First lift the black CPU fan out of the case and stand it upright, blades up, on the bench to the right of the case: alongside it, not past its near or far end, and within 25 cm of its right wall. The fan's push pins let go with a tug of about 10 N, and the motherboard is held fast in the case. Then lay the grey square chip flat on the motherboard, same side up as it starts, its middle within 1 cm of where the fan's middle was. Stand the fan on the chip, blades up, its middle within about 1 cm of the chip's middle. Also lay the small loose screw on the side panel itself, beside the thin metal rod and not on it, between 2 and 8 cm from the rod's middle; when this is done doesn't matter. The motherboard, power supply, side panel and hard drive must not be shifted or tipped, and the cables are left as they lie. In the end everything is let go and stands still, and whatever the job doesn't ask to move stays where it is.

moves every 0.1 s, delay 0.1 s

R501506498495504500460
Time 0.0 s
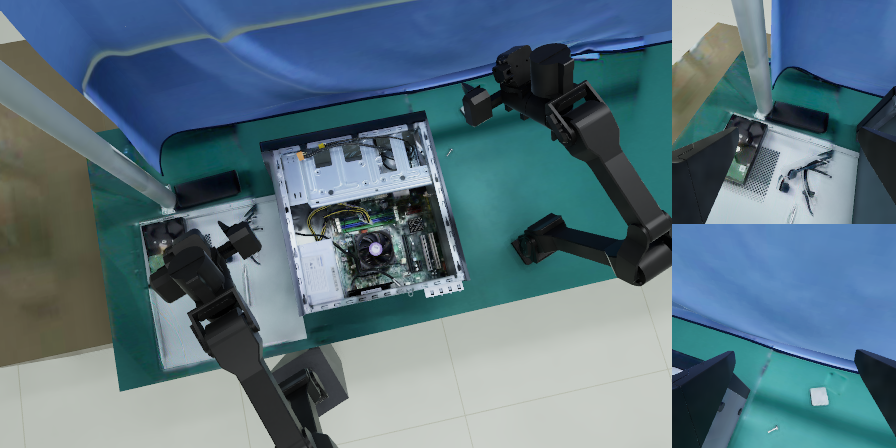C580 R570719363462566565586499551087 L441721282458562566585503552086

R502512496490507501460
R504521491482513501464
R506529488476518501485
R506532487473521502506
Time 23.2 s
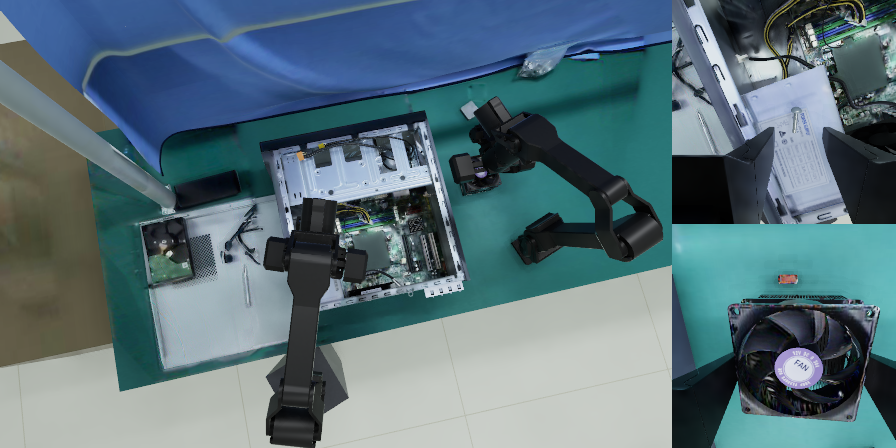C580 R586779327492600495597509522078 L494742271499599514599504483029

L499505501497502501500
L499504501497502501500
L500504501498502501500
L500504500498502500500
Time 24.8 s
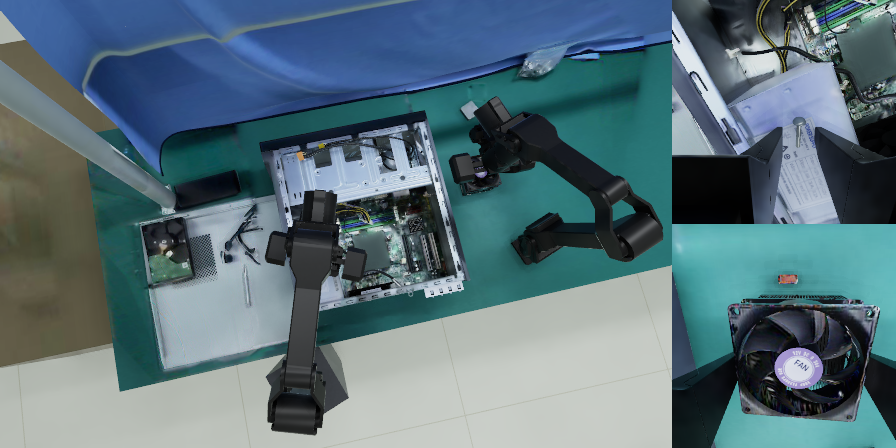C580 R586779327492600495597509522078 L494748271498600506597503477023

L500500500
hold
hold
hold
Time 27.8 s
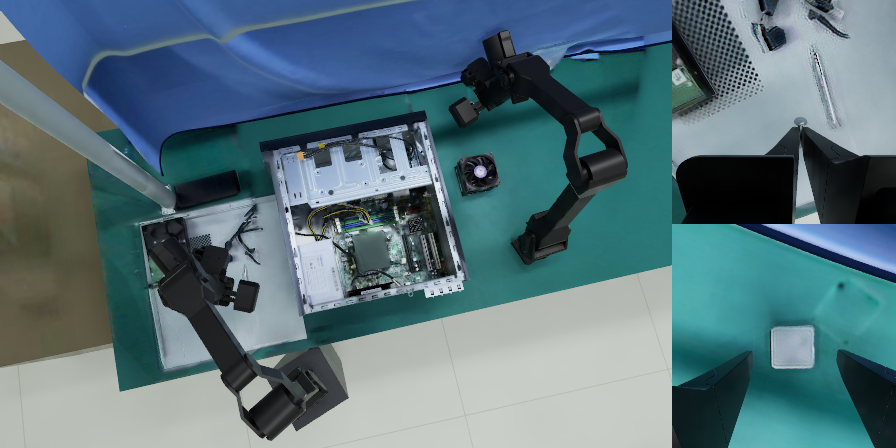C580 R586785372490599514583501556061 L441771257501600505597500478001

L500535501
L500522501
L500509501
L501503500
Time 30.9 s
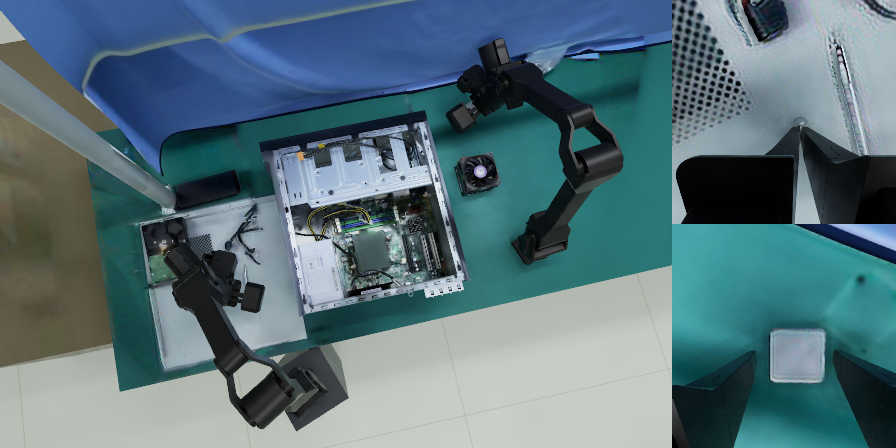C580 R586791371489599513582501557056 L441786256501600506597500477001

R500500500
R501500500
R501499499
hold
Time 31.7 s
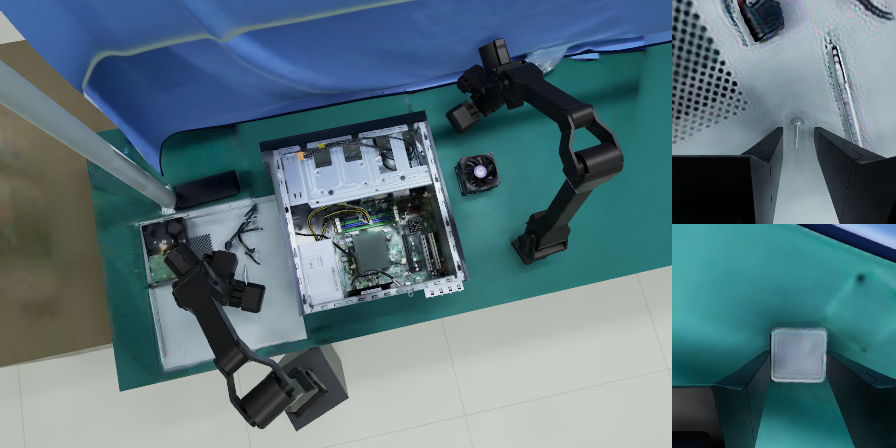C580 R586791371489599513582501557035 L441786256502600506597500477022

R501472495500501500466 L500476500
R501461493500501500466 L499465499
R502447489500503501490 L497452497500500500537
R503439486500504501490 L495445495501500500537
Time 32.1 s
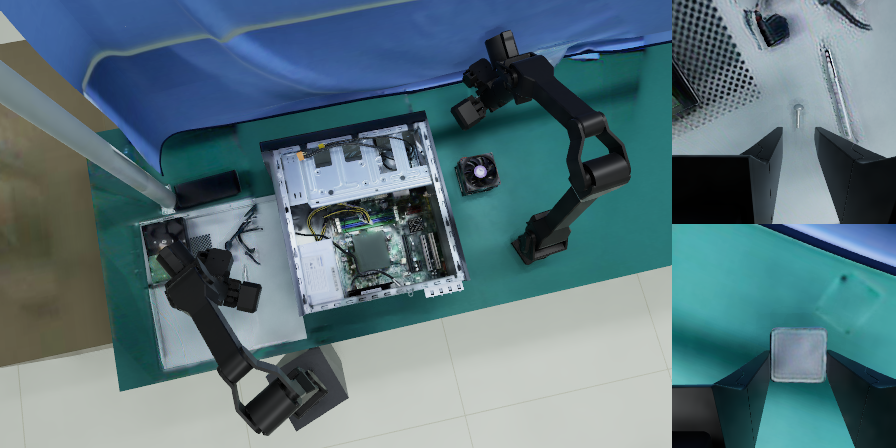C580 R587779369489599513583502556035 L440775256501600506597500477029

R502434485500504501490 L494450494500500500524
R501435484500504501490 L494458494
R493440475499505501490 L496472496
R486445468500506501490 L498482497
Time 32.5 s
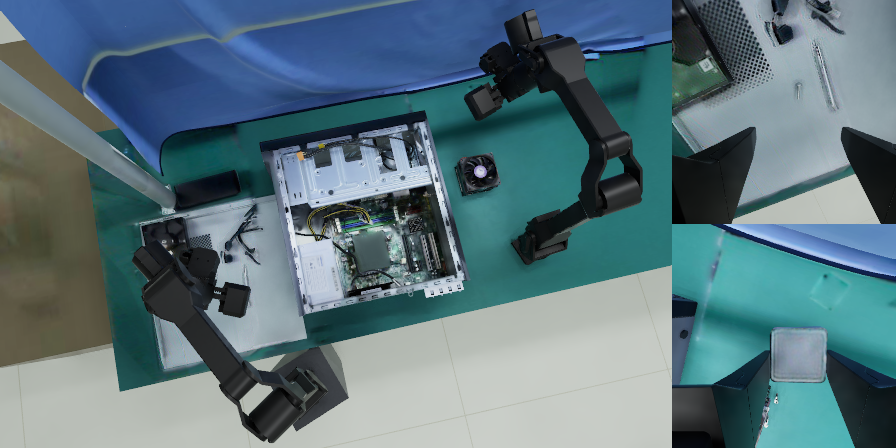C580 R587753363489598513586503551035 L438757254501600506597500478060

R474461458500506501490 L500492499
R467474452500506501490 L500497500
R461489449499505501490
R459496449500504501490
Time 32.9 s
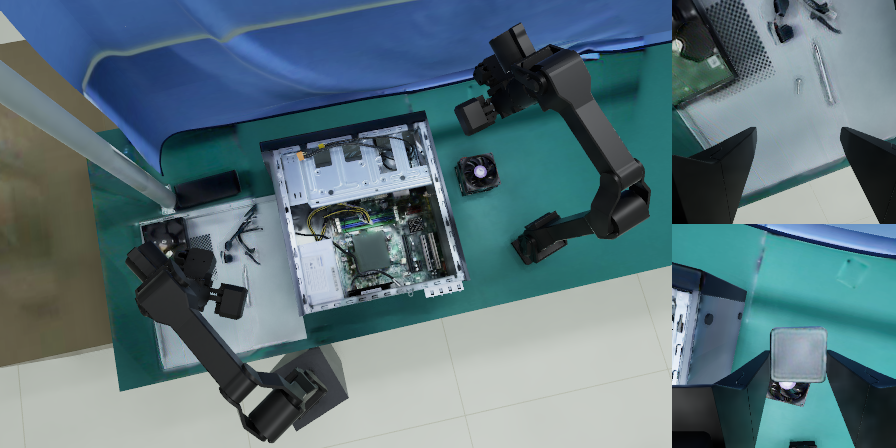C580 R576738347488598515589504545035 L437753254501600506597500477060

R458500449500504501490
R458500449500504502490
R458499449500505502490
R459500449500505502490
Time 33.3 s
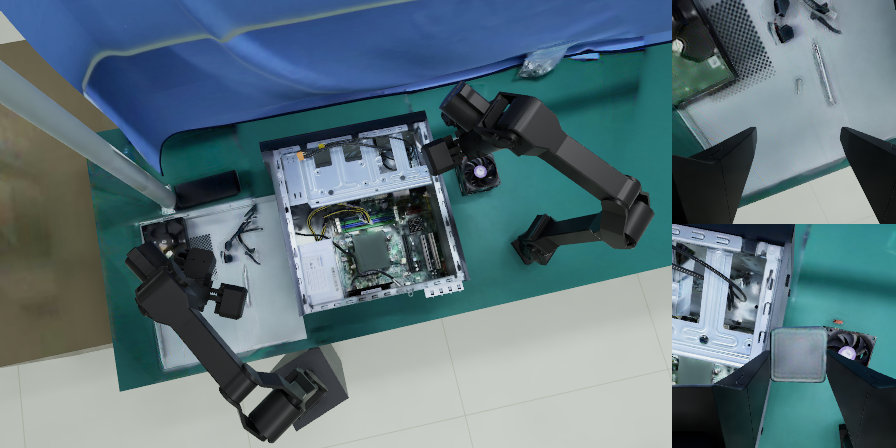C580 R559738326488598516592505540035 L437753254501600506597500477060

R458500449500504503490
R458500449500504503490
R457500449499505504490
R457501449499505504490
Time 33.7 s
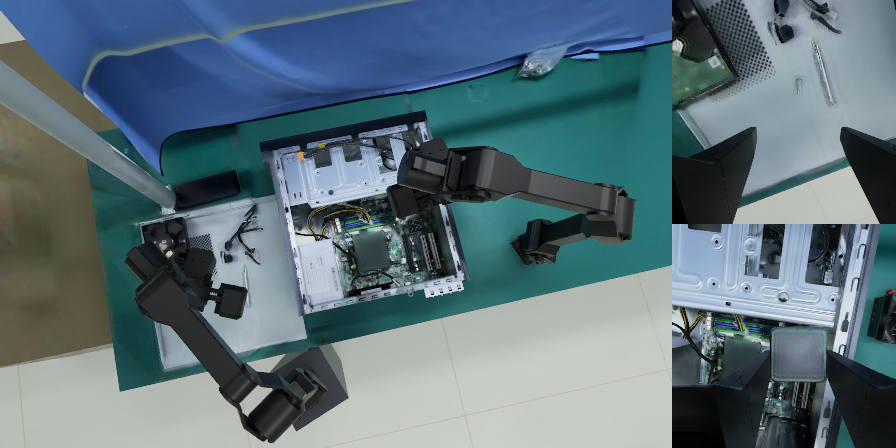C580 R542738305485597517594508534035 L437753254501600506597500477060

R460511452499505502490
R463521455499505499490
R472539467499506497490
R480552476499505496490
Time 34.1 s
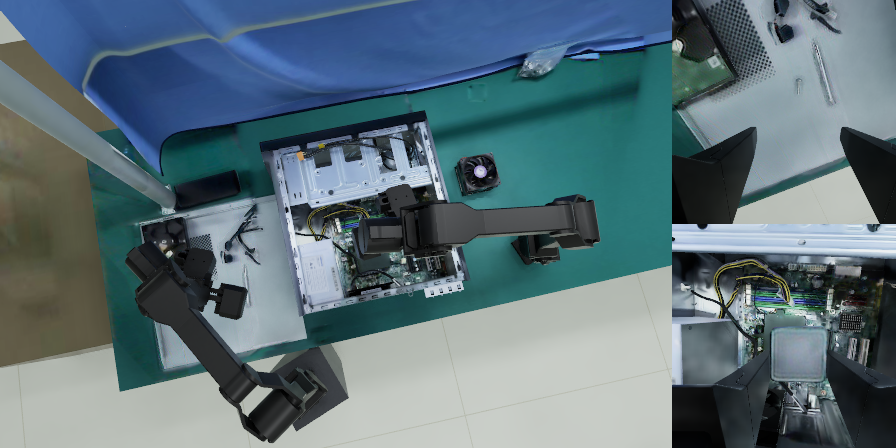C580 R527744286485597517596510527035 L437753254501600506597500477060

R490554488500504497490
R496549495500503500490
R499545499
R500543500
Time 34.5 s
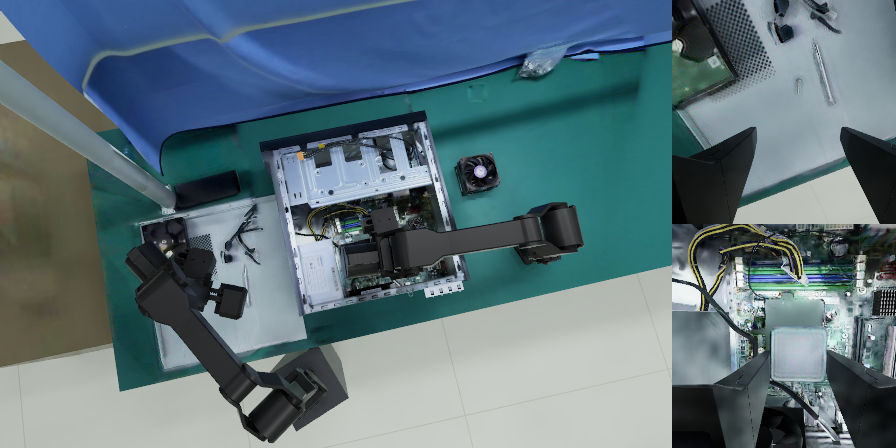C580 R524765281488598517597508522035 L437753254501600506597500477060

R500542500
R501542500
R501531501
R501521501
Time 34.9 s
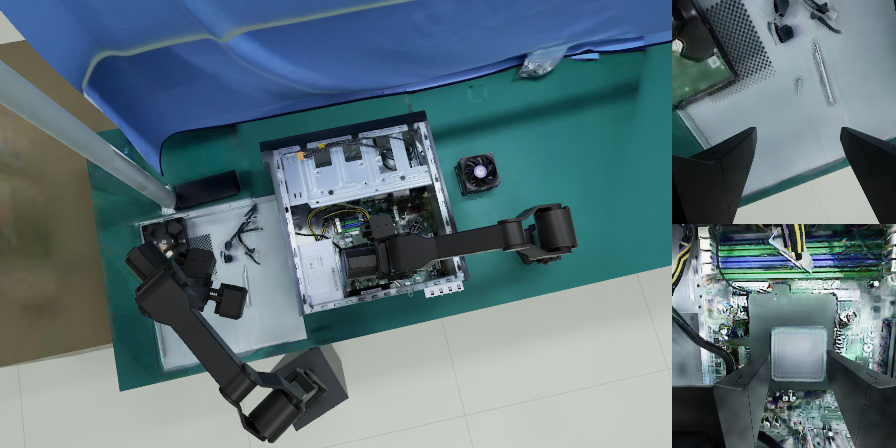C580 R524781282488598517597508522035 L437753254501600506597500477060

R500509500
R500503500
hold
hold
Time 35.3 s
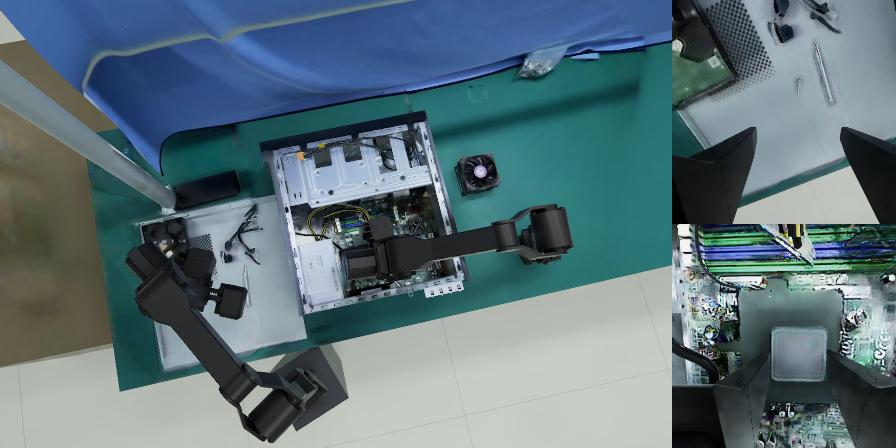C580 R524785282488598517597508522035 L437753254501600506597500477060

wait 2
R500502500
R500504500
R500505501
R500504500
R501504501
R500500500
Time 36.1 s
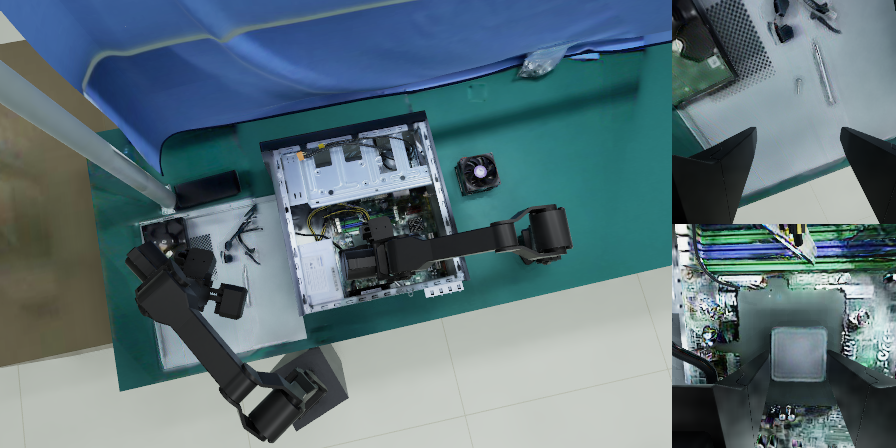C580 R524786282488598518597508522035 L437753254501600506597500477060

R500500500
R500500500
R501499500
R501499500
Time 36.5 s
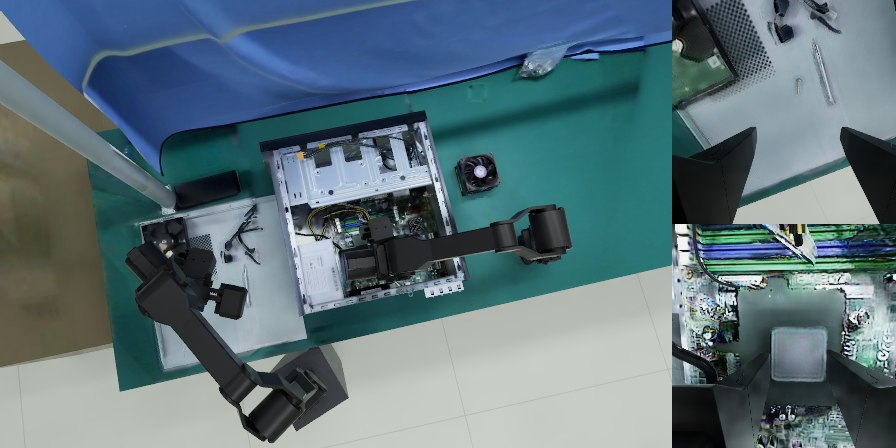C580 R524786282488598518597508522035 L437753254501600506597500477060

hold
R501498501500500500515
R501498501500500500515
R500498500500500501514
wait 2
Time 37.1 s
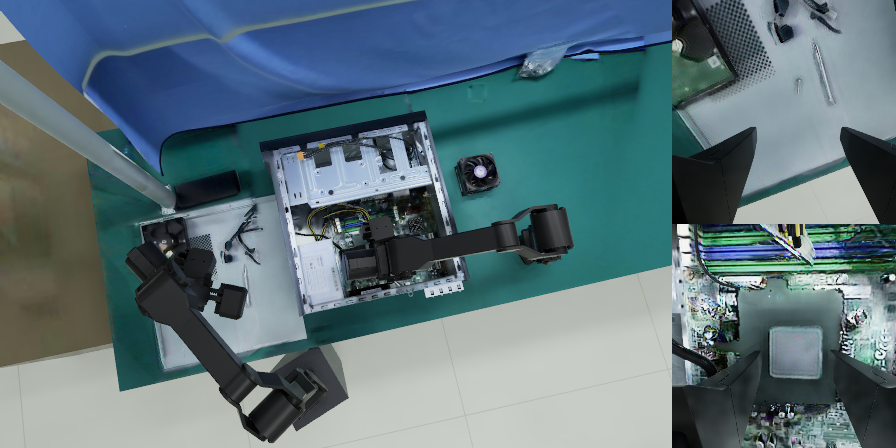C580 R524785282488598518597508522048 L437753254501600506597500477060

hold
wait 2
R500494500
R500487501
R499469500
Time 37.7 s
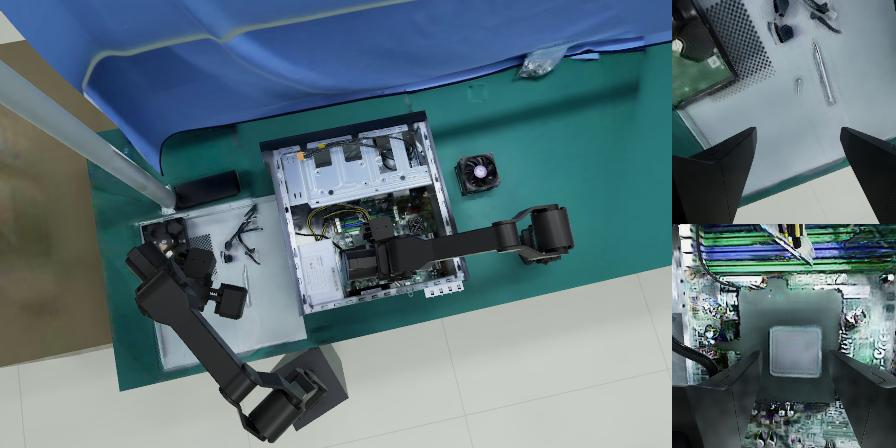C580 R524784282488598518597508522047 L437753254501600506597500477060

R499457500
R499444500
R501439500
R504436503498500500500
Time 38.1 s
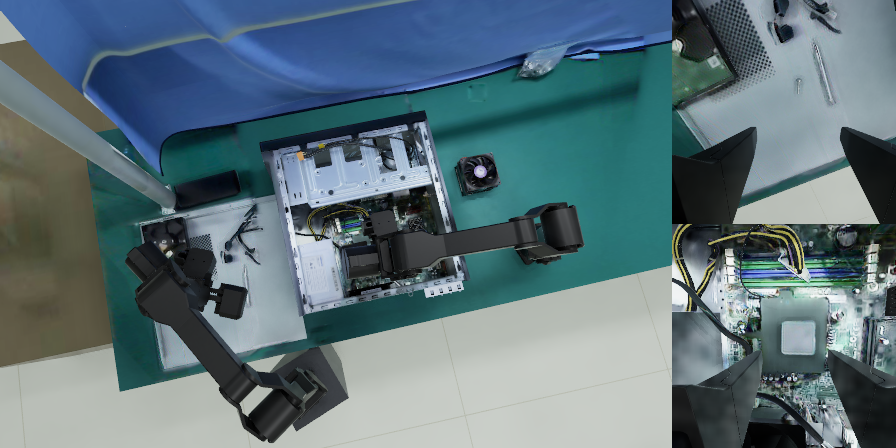C580 R524766281488598518597508522047 L437753254501600506597500477060

R508436506497500501500
R521450517496500503539
R532463525496499504539
R544481534497499502524
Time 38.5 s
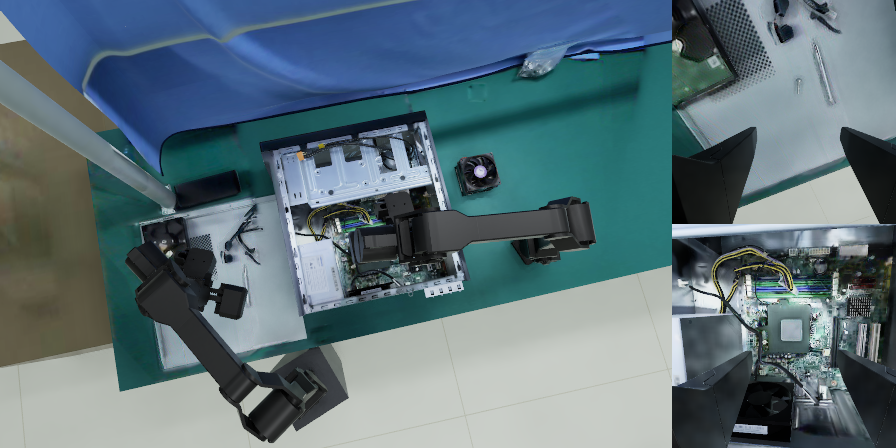C580 R529743286485598514597512521073 L437753254501600506597500477060

R551492537498499499500
R554499539
R553500540498500499500
R554500540498500501500
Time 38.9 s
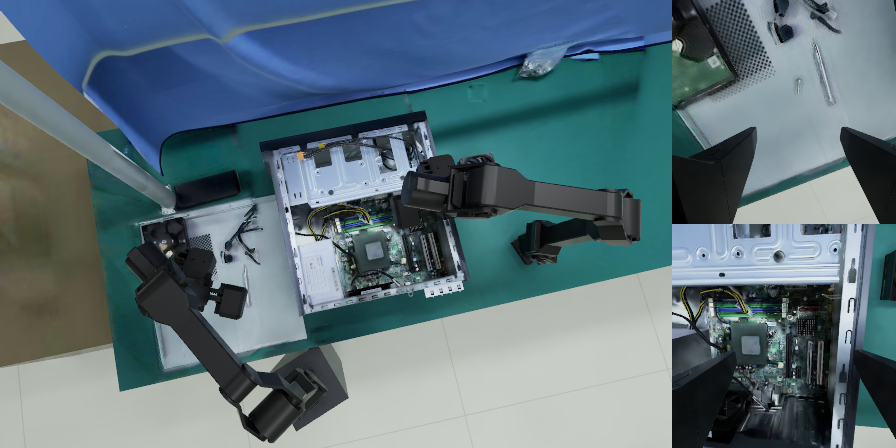C580 R549739301485598510597512521086 L437753254501600506597500477060

R554500539
R554501539501499502500
R553502539
R548513535498499498500
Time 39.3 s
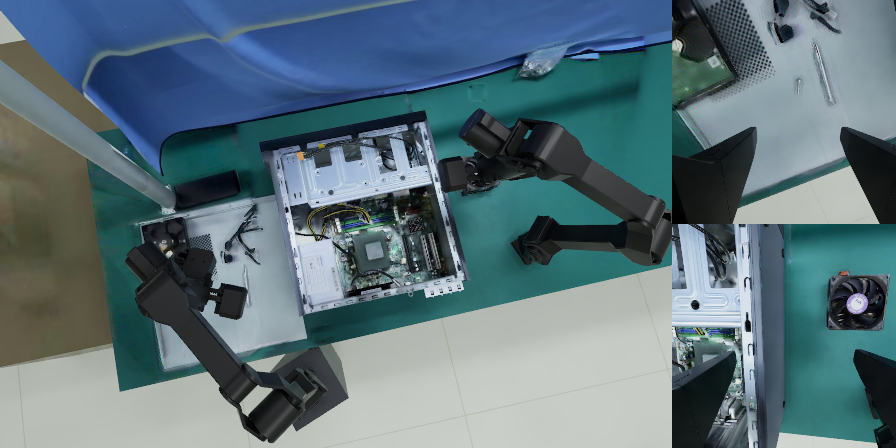C580 R570739317483598509597515521086 L437753254501600506597500477060

R543523530494499494500
R528542519491499493500
R516555512491499495500
R506557504494500497500
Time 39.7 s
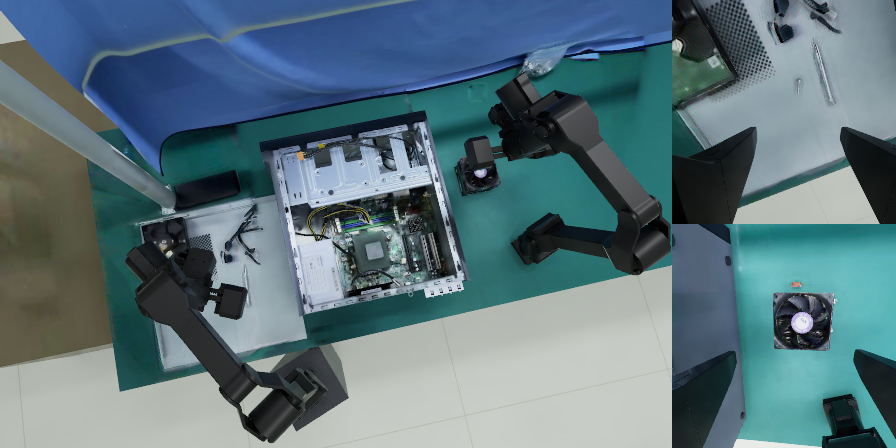C580 R585751327490599500597510522086 L437753254501600506597500477060

R503551501497500499500
R500535499
R500523500
R499509501
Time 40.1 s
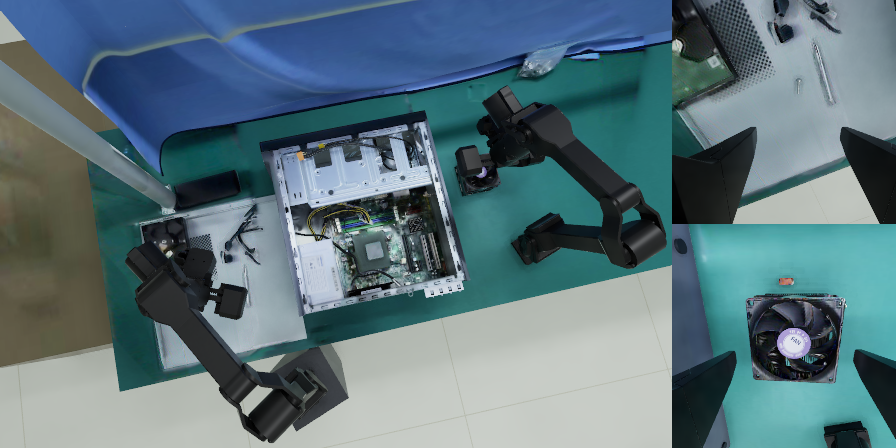C580 R586769328491600496597509521086 L437753254501600506597500477060

R500503499
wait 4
R500502500
R499503500
R498505500
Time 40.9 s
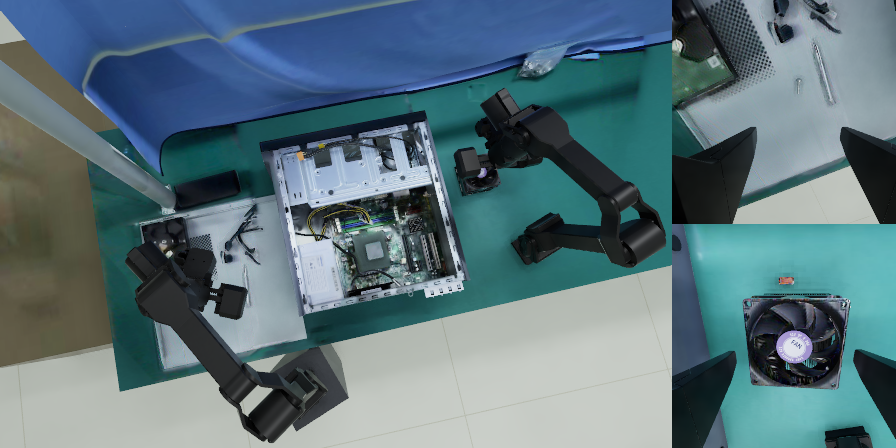C580 R586771328491600496597509521086 L437753254501600506597500477060

R498504499
R499505500
R500505500
R501505499
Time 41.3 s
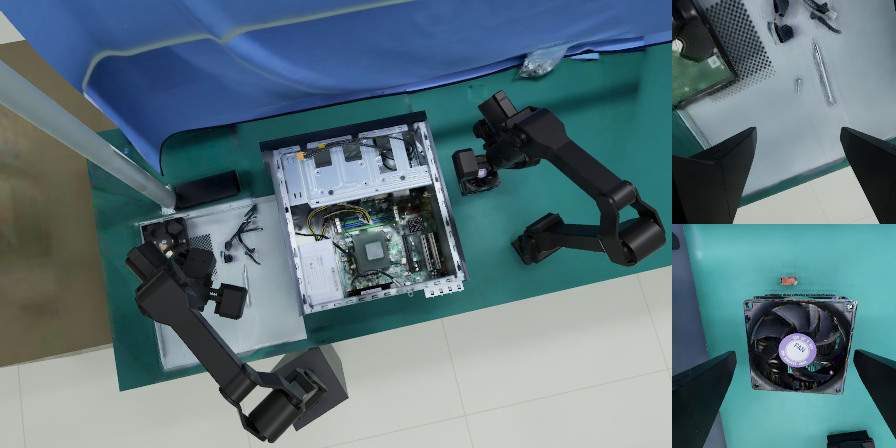C580 R585773327491600496597509522086 L437753254501600506597500477060

R500504500
R500504500
R500504500
R500505500
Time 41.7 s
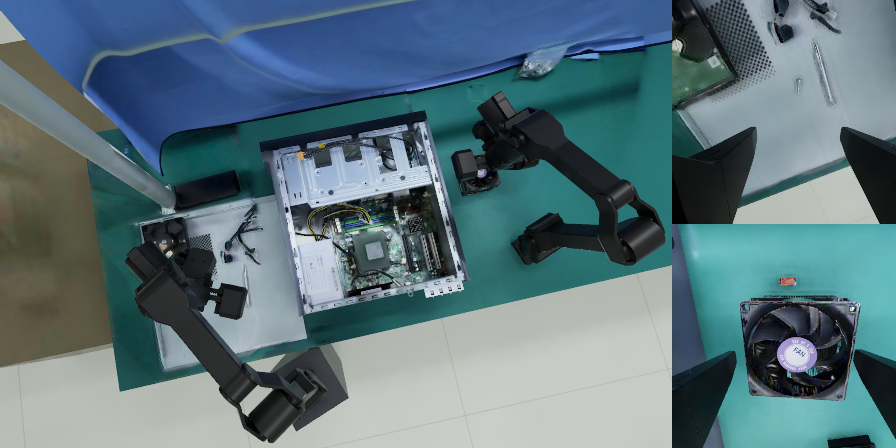C580 R586774327491600496597509522086 L437753254501600506597500477060

R500505500
R500505500
R500504500
R500504500
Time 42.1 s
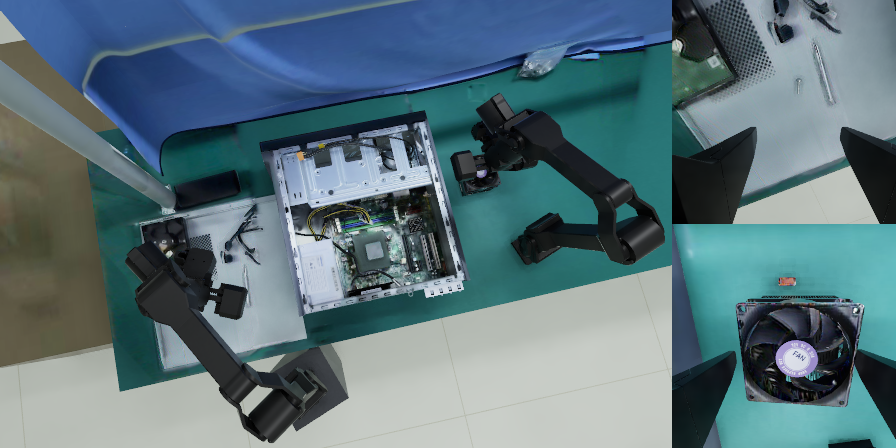C580 R586776327491600496597509522086 L437753254501600506597500477060

R500505500
R500505500
R501505499
R500503500
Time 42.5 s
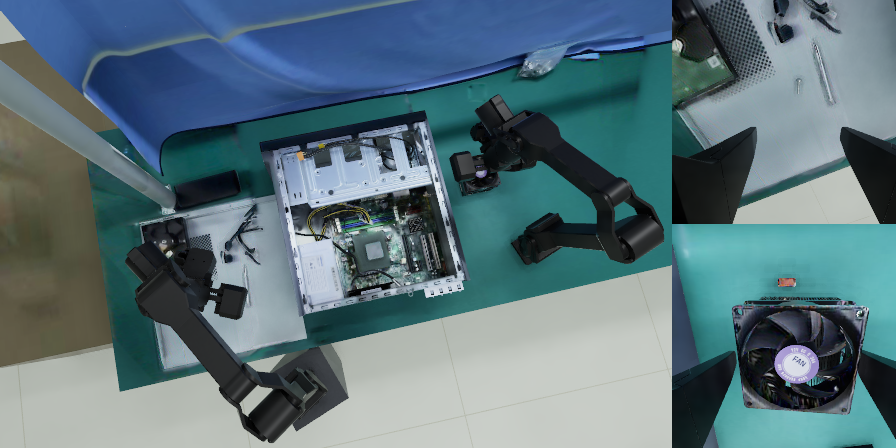C580 R586778327491600496597509522086 L437753254501600506597500477060

R500501500
hold
hold
R500500500499500500460
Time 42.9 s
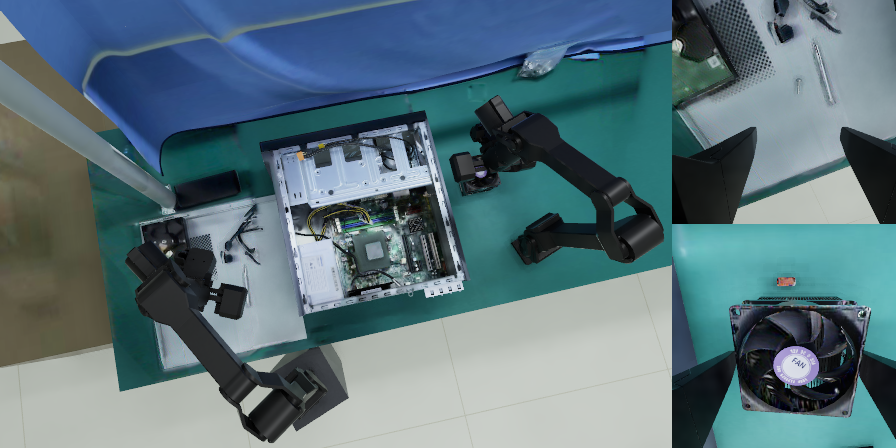C580 R586778327491600496597509522086 L437753254501600506597500477060

R500500500500500500460
R500500500500500500460
R500500500500500500460
R500500499499500500460
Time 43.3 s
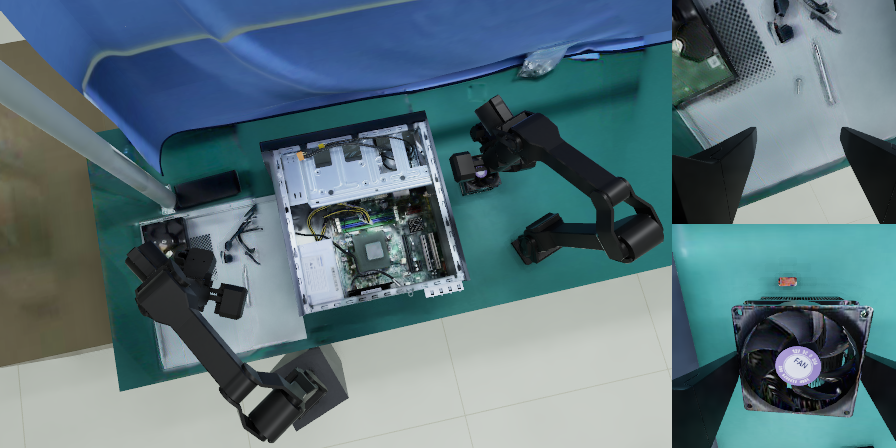C580 R586778327491600496597510521078 L437753254501600506597500477060

R500494500
R500487500
R500471500
R500459501
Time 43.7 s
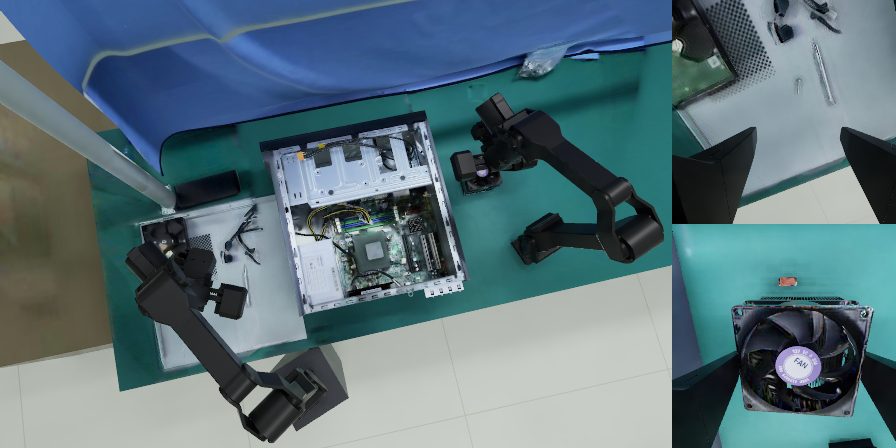C580 R586775327492600495597509521078 L437753254501600506597500477060

R499444502
R499437500
R499441500507500505490
R499449500513500510490
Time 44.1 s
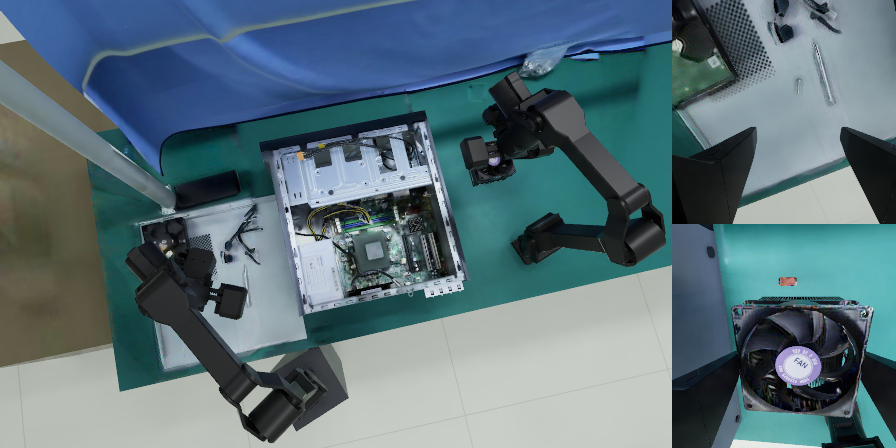C580 R585753328491599496597510521077 L437753254501600506597500477060

R491451496515500514490
R483446490516500516490
R469459479509499514490
R459473470501499511490
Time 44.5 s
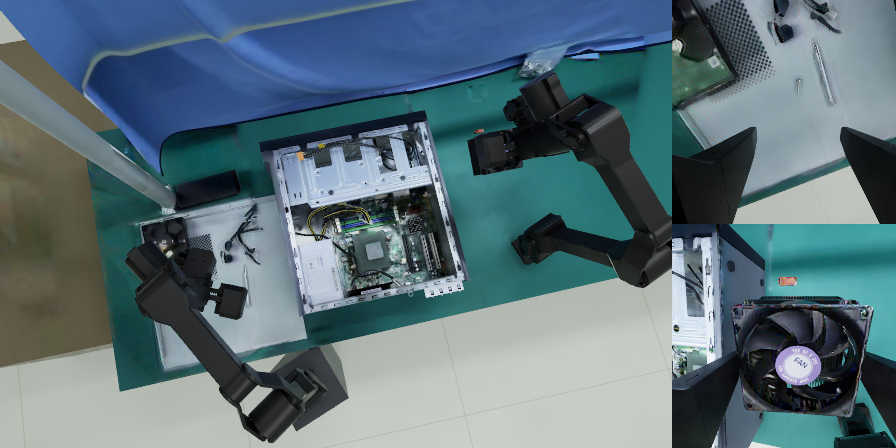C580 R580733326473595515594523525077 L437753254501600506597500477060

R451488463493499506490
R448495461491499502490
R447499461491499499490
R447499460492499498490
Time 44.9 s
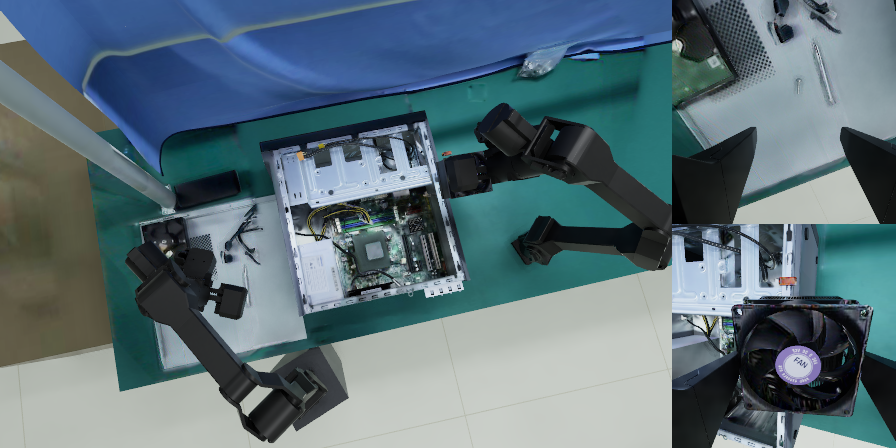C580 R560728311466594507592531524077 L437753254501600506597500477060

R447499460493499498490
R447499460494500499490
R447502461496500499490
R448504461496500498490
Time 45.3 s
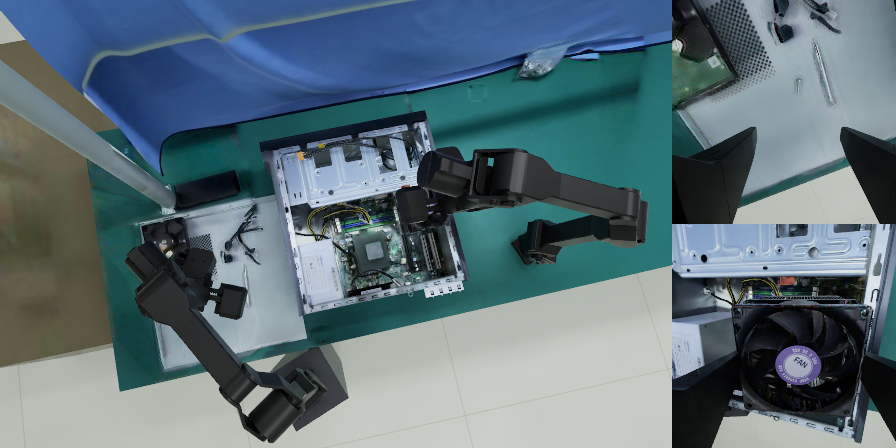C580 R540729294469595499593530522077 L437753254501600506597500477060

R456517468497500495490
R465529474498500492490
R479546485500500487490
R489554492500501484490
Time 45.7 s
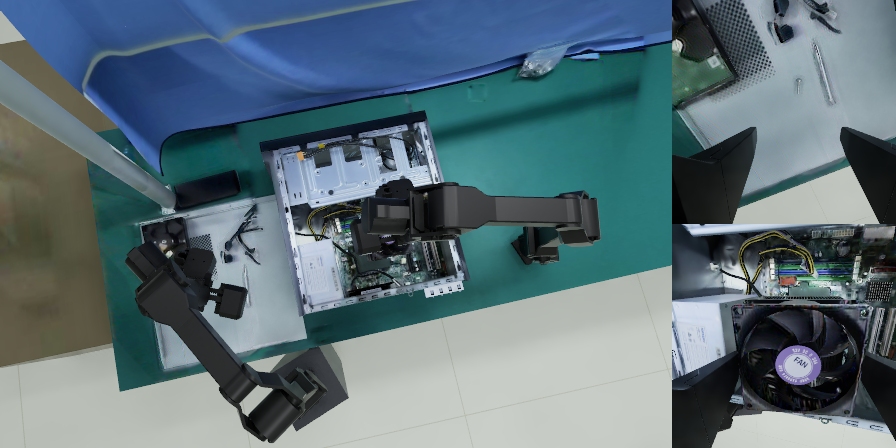C580 R524738282479598496595522522077 L437753254501600506597500477060

R497553497500500489490
R499547499500500496490
R499542500
R500540500
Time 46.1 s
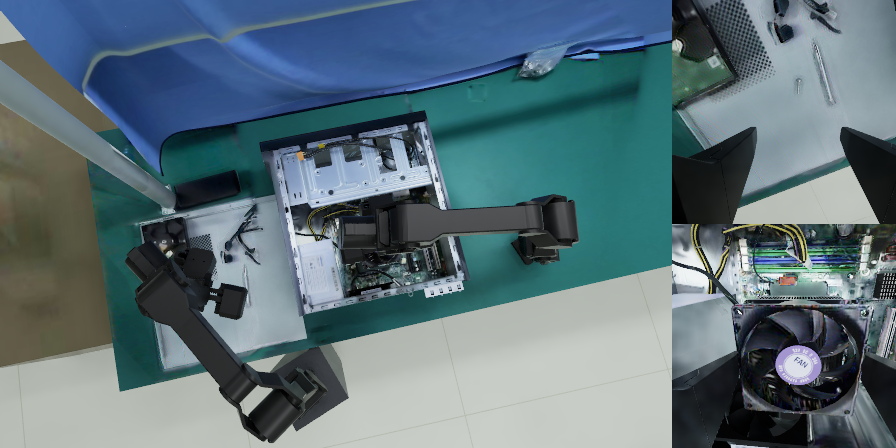C580 R523759280491600497597510521077 L437753254501600506597500477060

R500529500
R500520500
R499507500
R499502499
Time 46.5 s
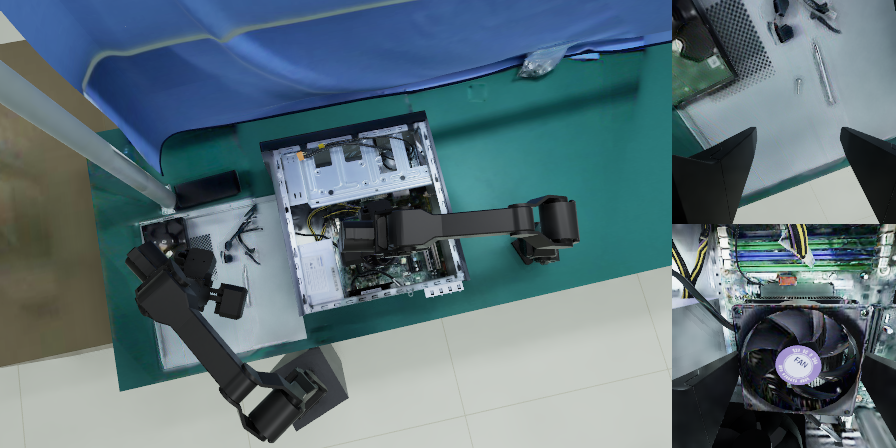C580 R524770281491600497597510521077 L437753254501600506597500477060

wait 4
R500501500
R500504500
R500505500
R500505500
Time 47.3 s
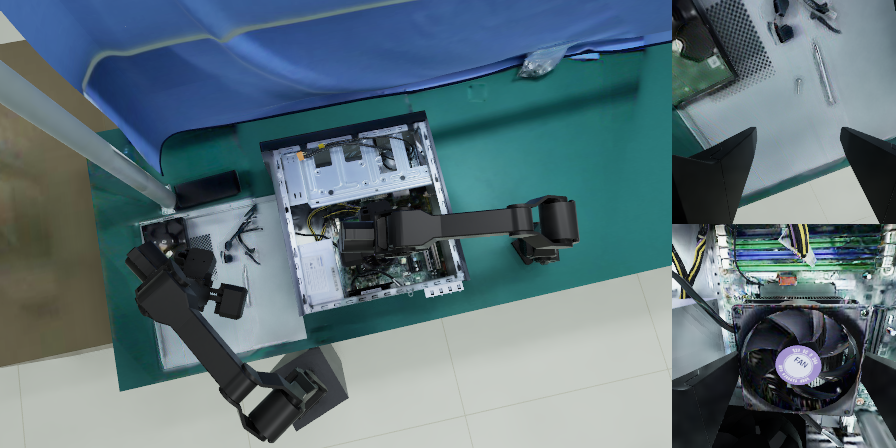C580 R523771280490599497597510521077 L437753254501600506597500477060

R500505500
R500504500
R500504500
R500500500
